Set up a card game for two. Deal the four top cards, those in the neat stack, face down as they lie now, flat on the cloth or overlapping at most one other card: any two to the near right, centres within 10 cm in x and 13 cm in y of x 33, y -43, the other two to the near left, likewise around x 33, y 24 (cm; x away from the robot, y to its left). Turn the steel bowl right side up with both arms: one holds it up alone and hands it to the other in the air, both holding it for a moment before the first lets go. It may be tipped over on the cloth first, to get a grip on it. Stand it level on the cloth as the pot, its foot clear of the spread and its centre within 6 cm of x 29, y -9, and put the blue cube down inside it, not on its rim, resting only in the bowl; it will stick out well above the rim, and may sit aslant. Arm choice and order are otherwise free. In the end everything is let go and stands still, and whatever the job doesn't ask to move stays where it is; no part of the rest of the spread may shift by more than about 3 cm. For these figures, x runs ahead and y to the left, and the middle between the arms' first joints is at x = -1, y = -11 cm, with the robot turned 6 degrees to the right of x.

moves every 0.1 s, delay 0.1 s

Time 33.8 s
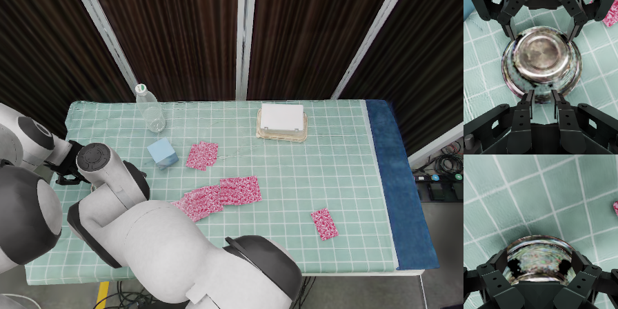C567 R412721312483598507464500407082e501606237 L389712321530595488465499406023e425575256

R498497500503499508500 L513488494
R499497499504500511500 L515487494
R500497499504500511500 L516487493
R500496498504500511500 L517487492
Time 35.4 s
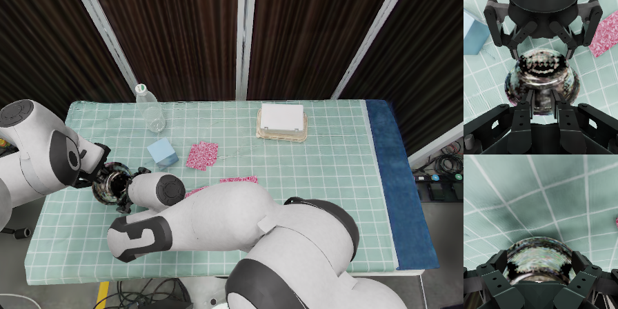C567 R416717310439576523465500406082e524603254 L407694315499600500465500406023e431558228

R505501496501500505500 L519498490505499515500
R510499494502500504490 L519499490505499514500
R515497494502500504490 L519500489504500511500
R521498491501500502468 L517502490503500508500
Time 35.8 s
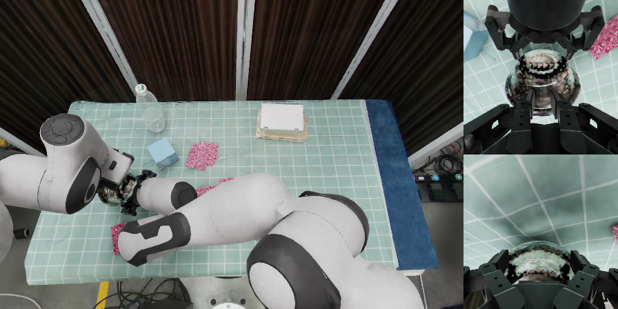C567 R420718309435572525465500407072e531606258 L414692312480598507466500406023e431556220

R523499490500500501475 L517502491503500507500
R521499492500500500460 L518502491501500503500
R517498493500500501460 L519502490499500499500
R509499497500500501468 L514497492498500497500
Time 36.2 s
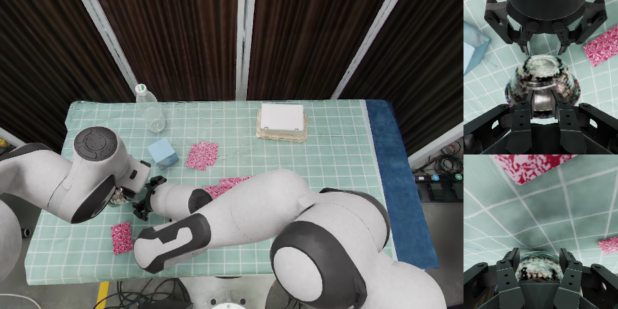C567 R428718305435572524465500406043e537605260 L421693309474596509466500406023e431555217

R503498499501500501477 L511492494499500497500
R498498500501500500486 L507492496
R498499500500500500495 L504493497
L503494498
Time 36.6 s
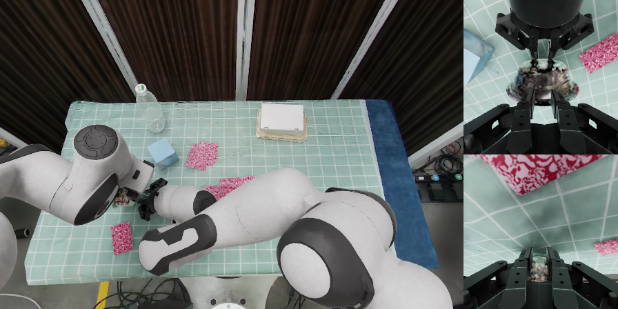C567 R429718305434571524465500406020e539605261 L423690308476597508467500406023e430555214

R501499502 L503492499
L503491498
L503492498
L503493498
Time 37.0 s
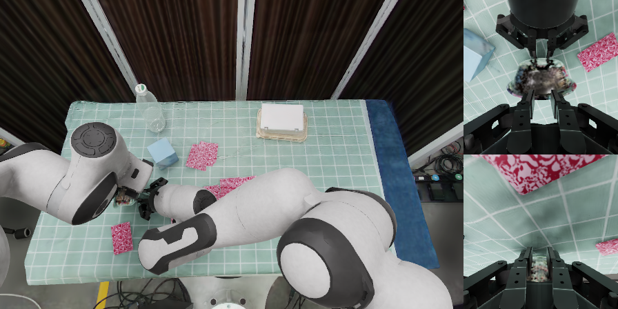C567 R429718305434571524465500406020e539605261 L424687308476597508467500406023e429555211

L503494499
L502497499
L502499499
L502500499
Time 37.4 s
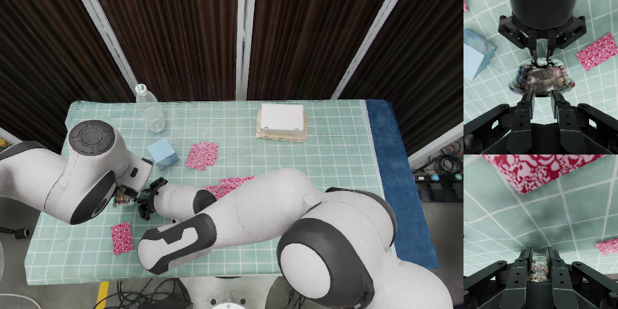C567 R429718305434571524465500406020e539605261 L424685308476597508467500406023e428554210

L502500499
L502500499
hold
hold
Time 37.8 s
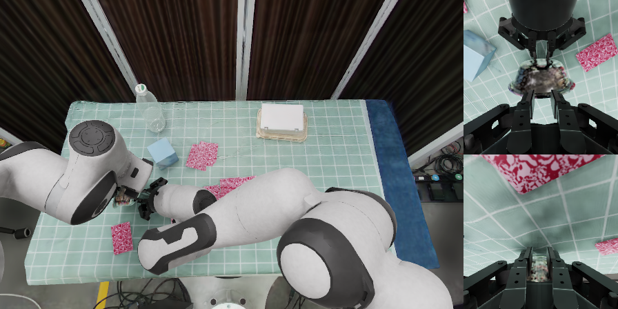C567 R429718305434571524465500406020e539605261 L424685307477597508466500406023e428554209

hold
hold
R507499497 L496501500501508496500
R515498494 L492502499501515492500
R521496492 L487503496502516490500
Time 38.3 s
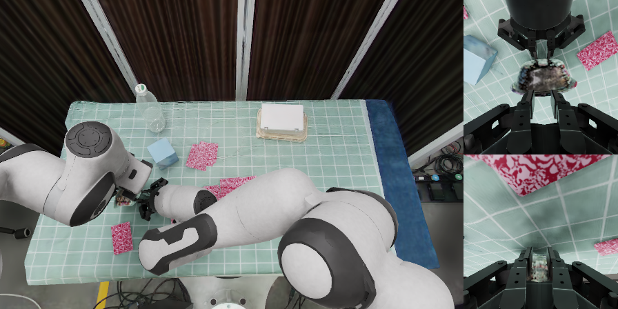C567 R432717304435572524465500406020e541603261 L423686308483598511456502410023e427555208

R521494492 L487503496502516491500
R521488492 L491503498502517492506
R524483490 L491504498501517491506
R525477490 L490503498501516491507
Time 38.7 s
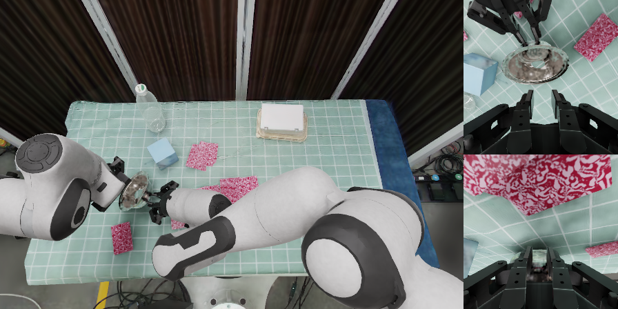C567 R441713301435572525465500406020e549598259 L418687306498599516436511424029e421555205

R524475490 L490502498502516491500
R519473492500500501509 L490502499502517491500
R518472492500500500509 L491503499502517491500
R520474493500499500510 L492504499501517491505
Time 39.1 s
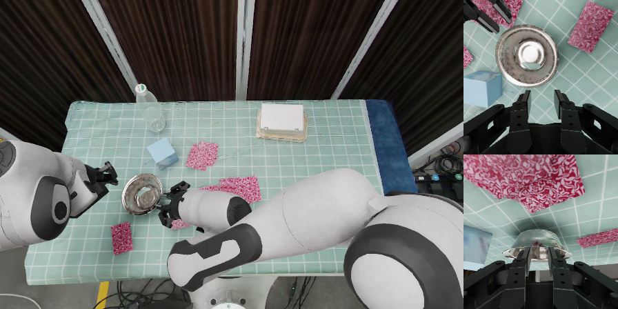C567 R450702298434571525465500406029e558588254 L414688305515597517421522443031e415556204

R522475493500499500505 L492505500501517491505
R524481495504493499500 L493507500501516491507
R525486497508487497500 L494508500502516491500
R526490499509485497500 L496510500502517491505
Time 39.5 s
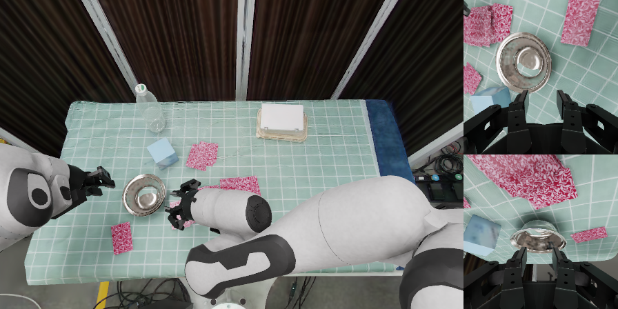C567 R459694295434572523475507404034e569581248 L412691304531594513413533464039e408559207

R526491501509485497500 L497511500501517491500
R515495500505491499500 L497507502500509495500e474511503
R512495500504492499500 L499506502501507496500e467515498
R510495498505490499500 L498508500502510496500
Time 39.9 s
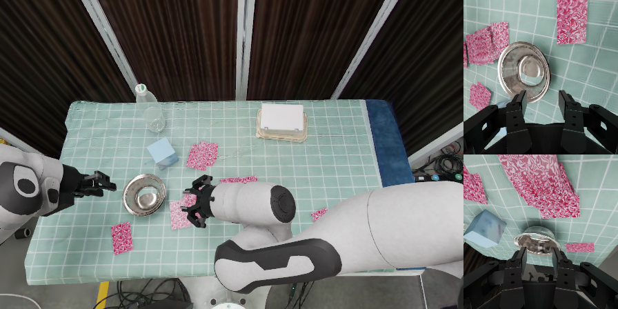C567 R467692295433572519492518402034e581580244 L412694305541591508411542481042e399563210

R517494500505491498500 L497510499501510495500
R512496501503495499500 L497505502499506498500e477515499
R505497499502496500500 L499503502499505499505e475516495
R502496499503495500500 L498505500500505498505
